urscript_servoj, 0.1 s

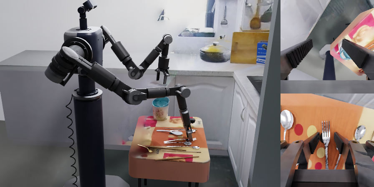R joints -39 102 63 -37 11 73 13, 647 -61 21, 24 7 -97, 23 -97 -1, 41. L joints -130 -106 88 -102 23 146 -31, 446 412 221, -9 1 -100, 65 -75 -7, 74. Camera 521 -1772 926, -10 93 -34, 99 11 0
servoj([-0.6776, 1.7800, 1.1064, -0.6378, 0.1879, 1.2785, 0.2211]) # right
rq_move(116) # right
servoj([-2.2658, -1.8505, 1.5397, -1.7808, 0.4083, 2.5455, -0.5489]) # left
rq_move(4) # left

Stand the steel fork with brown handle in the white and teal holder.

servoj([-0.6744, 1.7836, 1.1081, -0.6235, 0.1845, 1.2709, 0.2241]) # right
rq_move(118) # right
servoj([-2.2614, -1.8504, 1.5397, -1.7865, 0.4099, 2.5485, -0.5480]) # left
